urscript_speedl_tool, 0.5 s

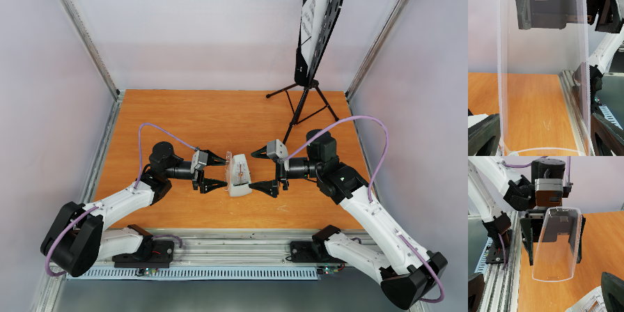R 66 628 332, -96 27 9, 10 2 99, 92. L -22 696 356, 100 3 -6, -5 -4 -100, 70. Camera 942, 1 86 51, 100 -1 0

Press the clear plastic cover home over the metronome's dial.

speedl(in_tool([0.000, 0.000, 0.000, 0.00, 0.00, 0.00]), a=5) # right
rq_move(1) # right
speedl(in_tool([0.003, 0.010, 0.030, -0.04, 0.02, 0.02]), a=5) # left
rq_move(68) # left
